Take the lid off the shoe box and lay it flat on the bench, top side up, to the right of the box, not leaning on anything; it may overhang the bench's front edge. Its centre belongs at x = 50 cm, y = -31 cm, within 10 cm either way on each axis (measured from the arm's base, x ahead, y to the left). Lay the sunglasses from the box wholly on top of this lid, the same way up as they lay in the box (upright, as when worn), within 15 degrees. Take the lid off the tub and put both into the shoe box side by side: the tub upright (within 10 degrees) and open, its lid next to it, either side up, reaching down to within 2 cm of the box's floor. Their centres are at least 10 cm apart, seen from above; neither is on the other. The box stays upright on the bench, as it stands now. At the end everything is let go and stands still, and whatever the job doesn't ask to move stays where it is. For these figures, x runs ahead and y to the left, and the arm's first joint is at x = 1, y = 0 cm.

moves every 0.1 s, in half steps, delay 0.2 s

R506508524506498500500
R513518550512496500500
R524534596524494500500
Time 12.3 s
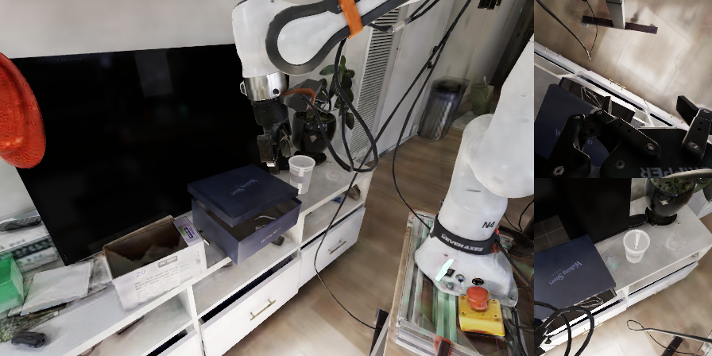C532 R513586398523597496467504406088e609479380

R532548633532492501500
R541558655536490501500
R543562663538488501500
R545566663540488501500
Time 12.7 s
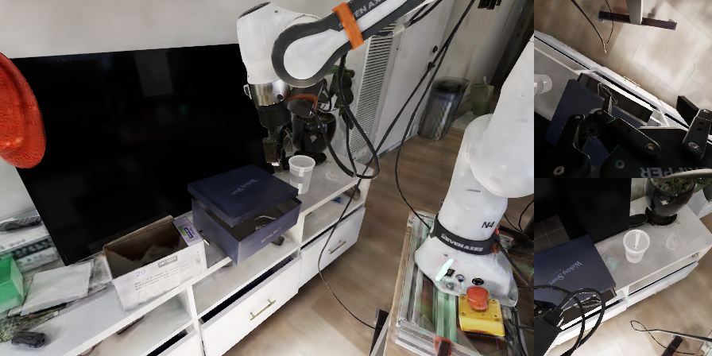C532 R516591412523597508470515406088e609479380

R543566661540488503500
R541572657538490503491
R541576653536490503491
R539582651534490503484
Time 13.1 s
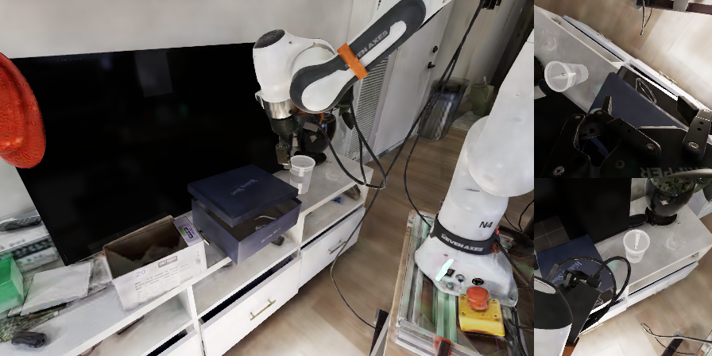C532 R523600437522593530476535409086e607480383

R537588647532490503490
R533594645530492503481
R531598643528492503488
R529602641528492503479
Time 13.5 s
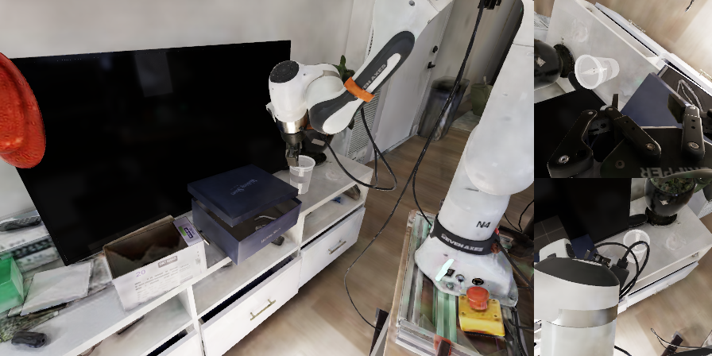C532 R531611461520585548481552416067e602482391

R523602646528492503488
R514592636524494504480
R508586624522494504490
R500566598516496504488
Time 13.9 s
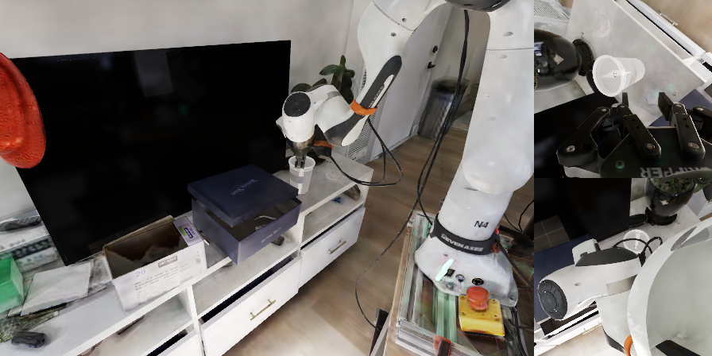C532 R537624479518578560485563423045e594486401

R493552578512496504500
R489530550508498504500
R487514530504498506500
R486504518502498506500
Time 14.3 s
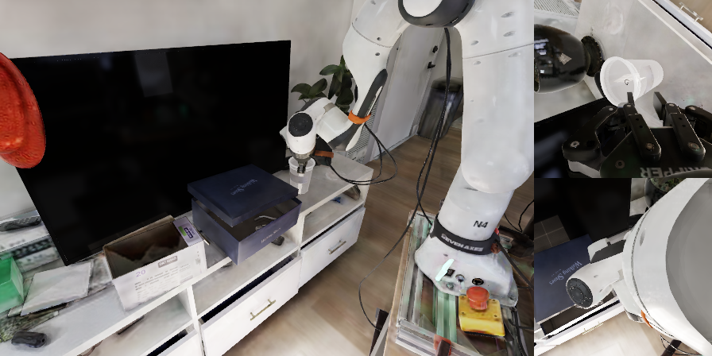C532 R541635495517571568487570430032e586494411

R488498512
R492496512
R494498510
R494498510
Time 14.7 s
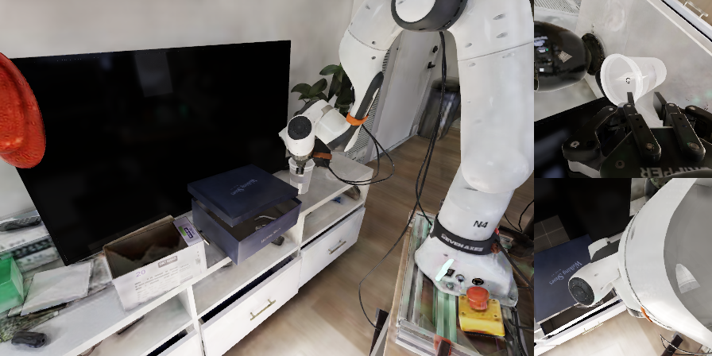C532 R540637497516571569487571430032e584496413

R494498510
R494498510
R494498510
R494498510
R496498508
R498500506
hold
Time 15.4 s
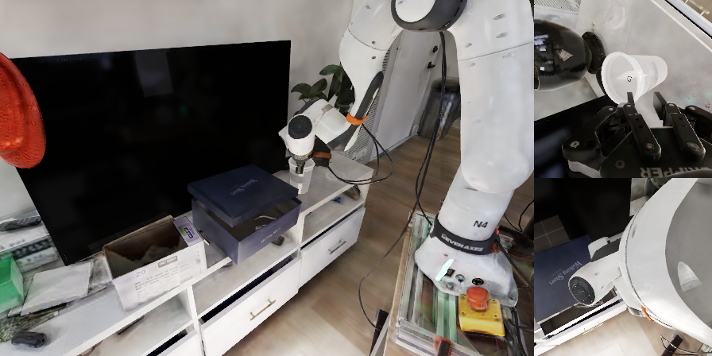C532 R539636497515571569487571431032e584496413

hold
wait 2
R500516514
R502528526
R505540538
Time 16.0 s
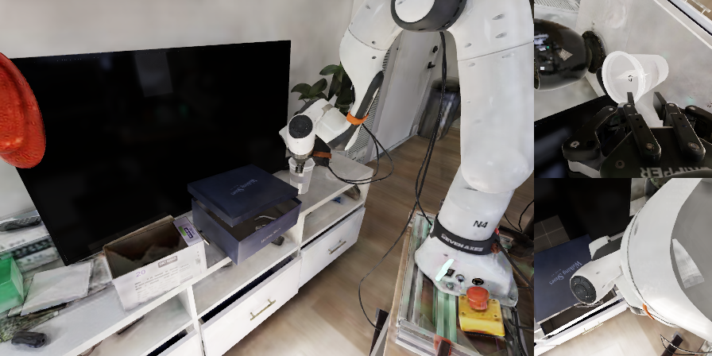C532 R539636498514571569486571431032e584497413

R505548542
R501546538
R499542534
R496534526
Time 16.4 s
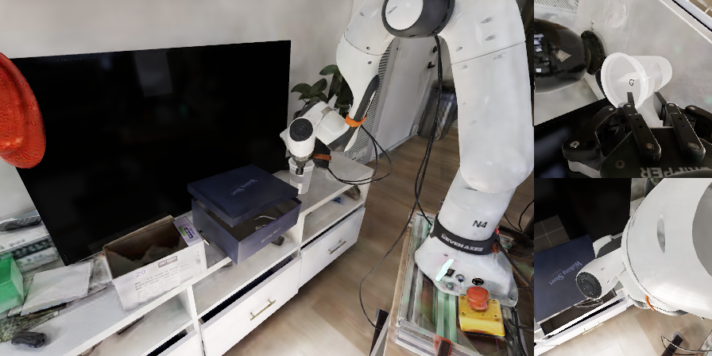C532 R540640502514571569486571431032e582499416

R496528522
R496524518
R496520516
R496514512
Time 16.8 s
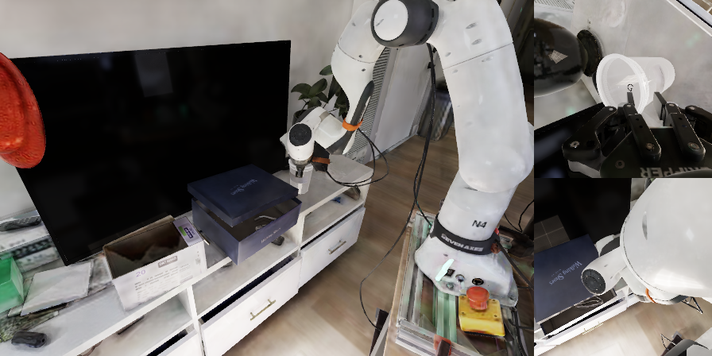C532 R541647506515571569486571430032e579504420

R496506508
R498502504
hold
hold
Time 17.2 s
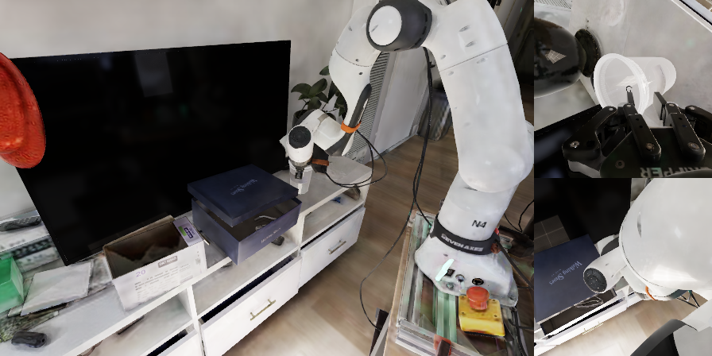C532 R541649508515571569486570430032e578506422

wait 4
R498498500500500500468
R500498500500500500468
R500498500500500500472
R500498500500500500481
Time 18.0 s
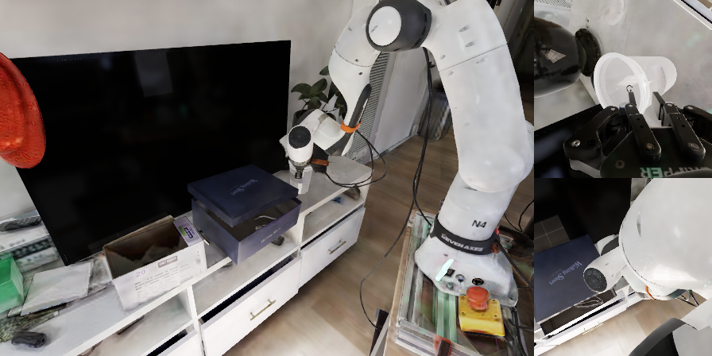C532 R541649508514571569486571431024e578507422

R500498500500500500490
R500498500500500500491
R500498500500500500491
R500498500
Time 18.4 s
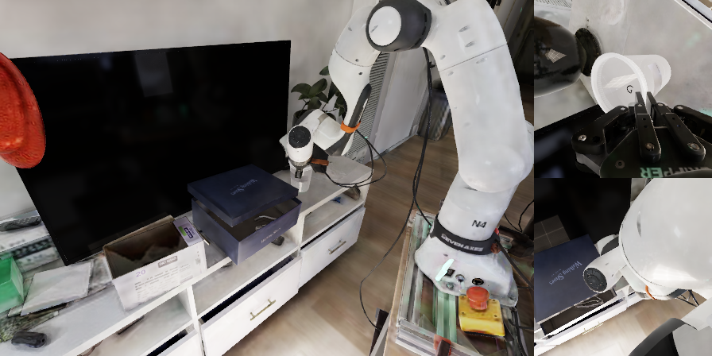C532 R540649508514571569486571430009e578507422

R500498500
R502498500
R502498500
R500498500
R500498498
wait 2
R502478500
R502456500
R536446519498506500491
R573442537496512500491
R617456554492518498491
R643472563490520498491
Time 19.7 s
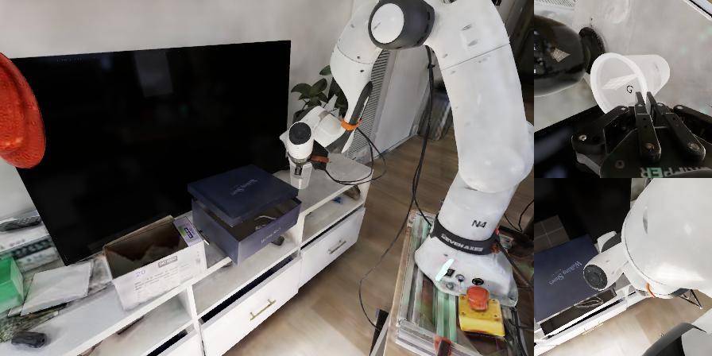C532 R541645511514570570484571431009e580505422

R653486567488522498491
R651492567488522500491
R643494569488522500491
R633494574490522502491
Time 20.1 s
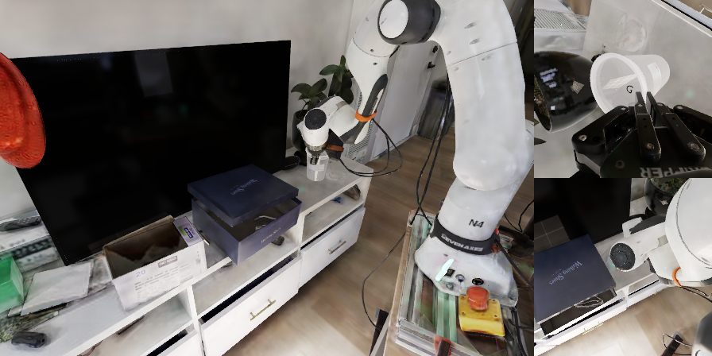C532 R562641522521573566476569431009e587503425

R621500574490520500491
R609508570490518500491
R579528555492512500491
R553544541494508500491
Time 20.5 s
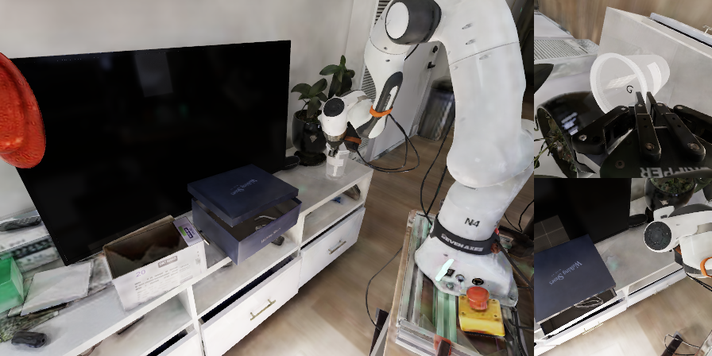C532 R584639533528576559467565432008e594503430

R522550524494504500491
R504550514
R494544510
R492538508
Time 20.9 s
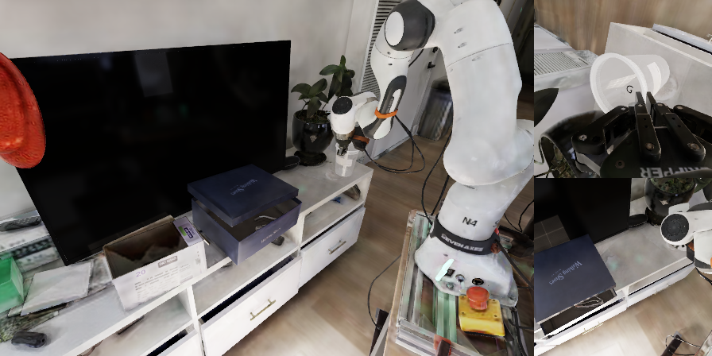C532 R594642539530577556463564432008e597506435

R494526506
R494516506
R494510506
R494506504
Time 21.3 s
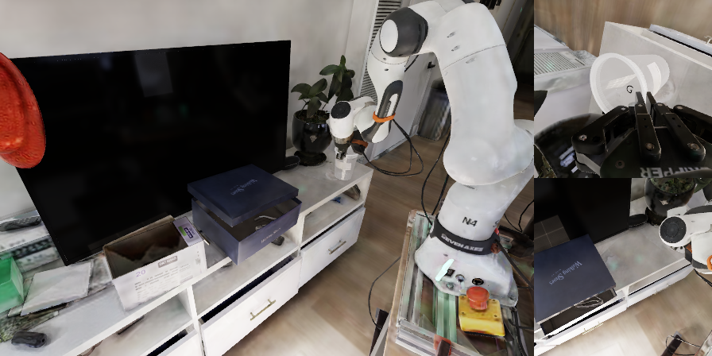C532 R594648539530578555464563431008e596510437

R496506504
R496506502
R496506502
R496506502
R496506502
R496506502
R496506502
R496506500
R496504500
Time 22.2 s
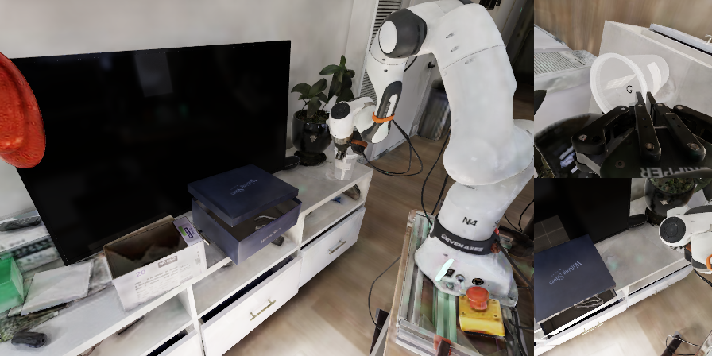C532 R594648540530578555464563431008e596511438

hold
hold
hold
hold
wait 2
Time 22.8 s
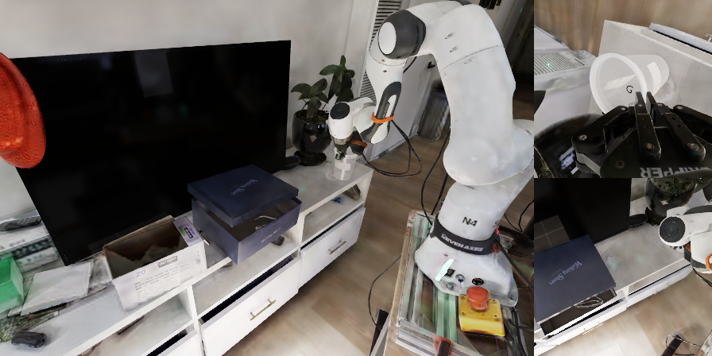C532 R594648540530578555463563431008e595511438

hold
hold
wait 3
R502500500500500498524
R502500500500500498524
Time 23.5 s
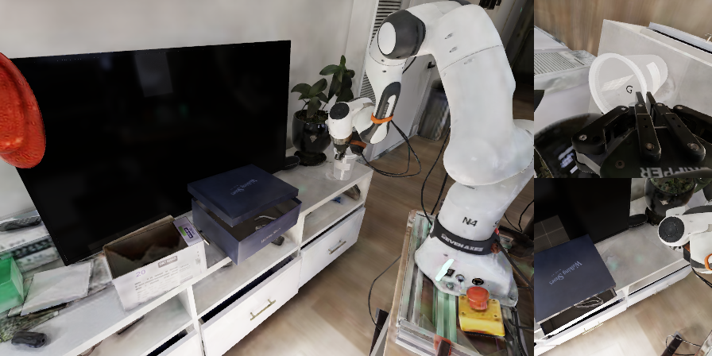C532 R593649540530578555463563431008e595511438

R502500500500500498523
R502498500500500498513
R502496500
R502496502
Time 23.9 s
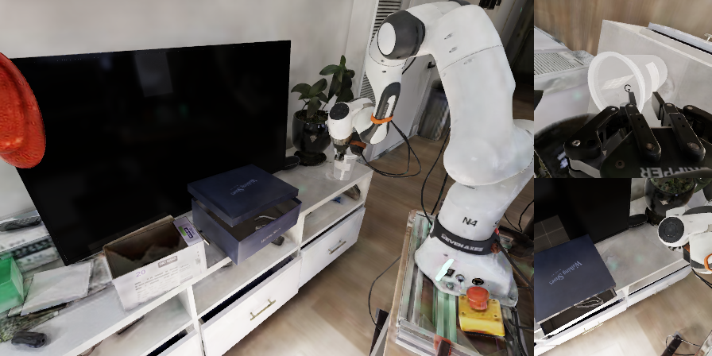C532 R593649540530578555463562431028e595511438

R504496502
R504496502
R504496502
R504496502
R504496502
R504496502
R498476490
R492456480
R481432464
R477412446
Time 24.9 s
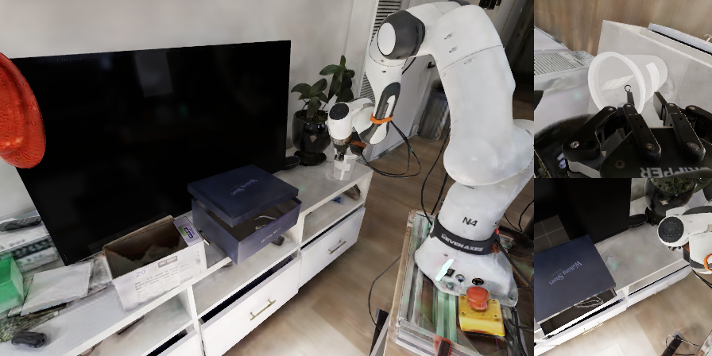C532 R593649540530578555463563431032e595511437

R464408415502494498500
R456410389504490498500
R443432359508484496500
R435448339512480496500
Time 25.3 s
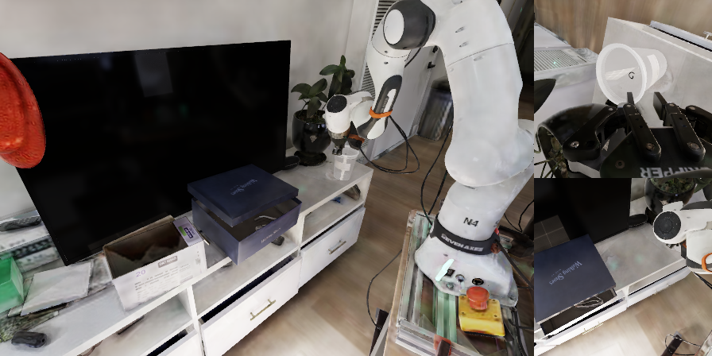C532 R588640536530577556465564431032e595504431

R429462329514478498500
R425468327516476498500
R425470331516474498500
R423470337518472498500
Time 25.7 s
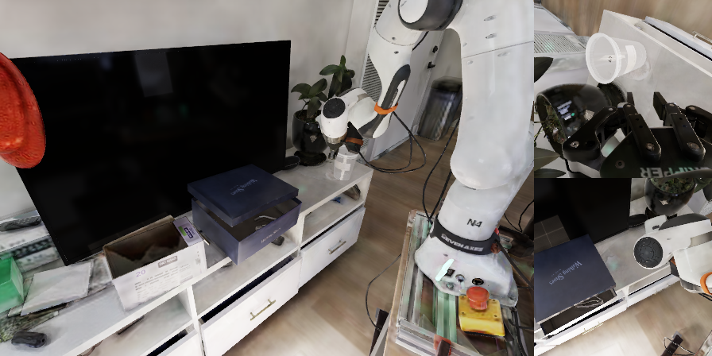C532 R576634516525574562475567430032e595495419

R419472343516470498500
R415474350516470498500
R409480356514466496508
R403486362512464494508
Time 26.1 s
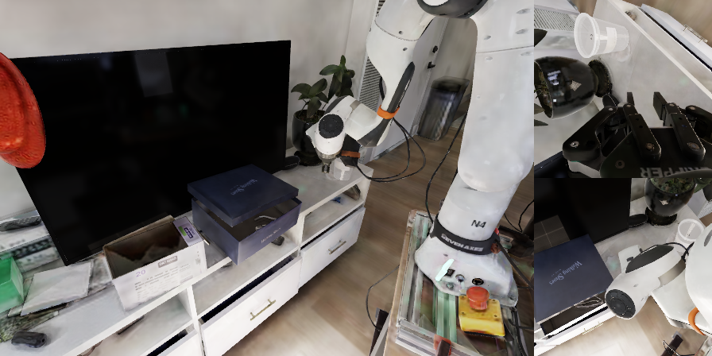C532 R564633495519570569486571432032e595489409

R398494370510464492513
R394500376508464490507
R390506382506464486514
R386514388504462482509
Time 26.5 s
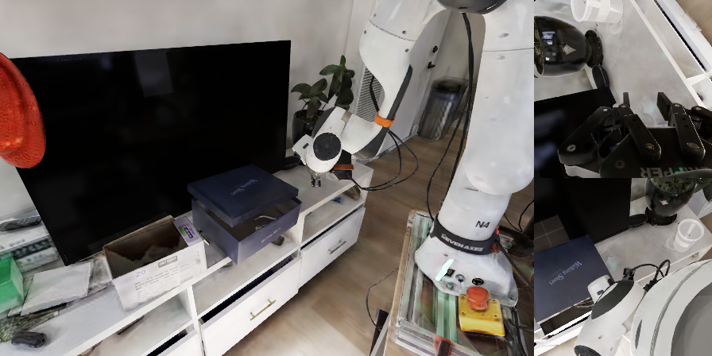C532 R548633474508566575502575434043e592487401

R382524396502460480514
R376530402502460480508
R384532416502464482511
R395530426502470482506
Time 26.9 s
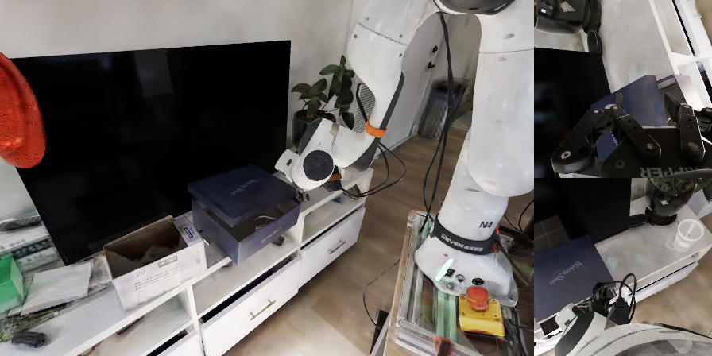C532 R528634454497564577523575438062e586489396

R417526444500476486507
R435520459500482490500
R460514479500490494500
R478508492500496496500
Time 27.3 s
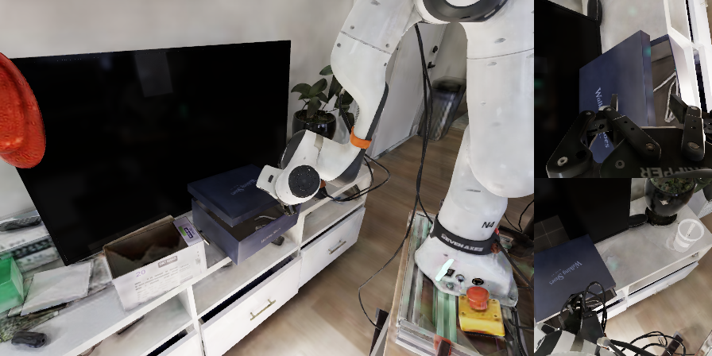C532 R513638442490565576539573443073e578492394

R488504498
R492502498
R494500498
R496500498
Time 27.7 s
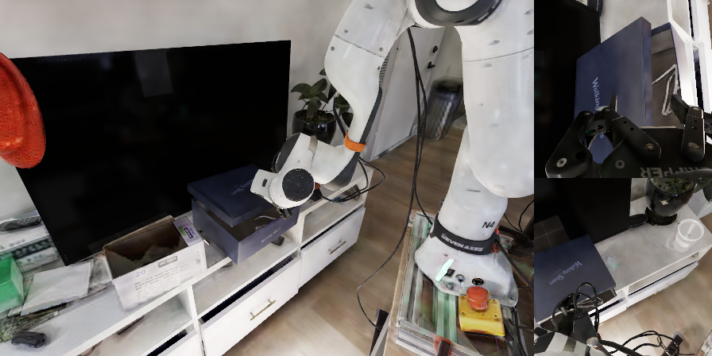C532 R510639440489565575543571444074e576494394

R496500498
R496500498
R496500498
R496500498
R496500498
R496500498
R496500498
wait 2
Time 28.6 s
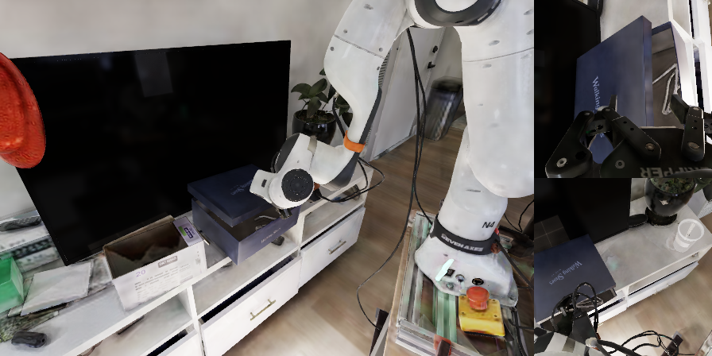C532 R510639440489565575543571445074e576494394

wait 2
R488510506500498500500
R476522514
R468532519500496502500
R462538525
R465538529
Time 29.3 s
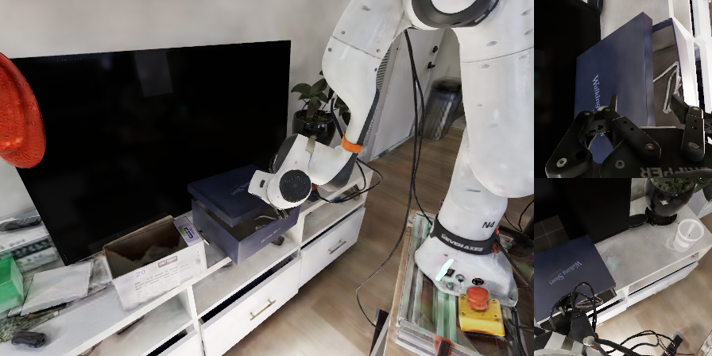C532 R508640440489565575542571444074e574495395

R469536531
R473532529
R475530528
R476526526
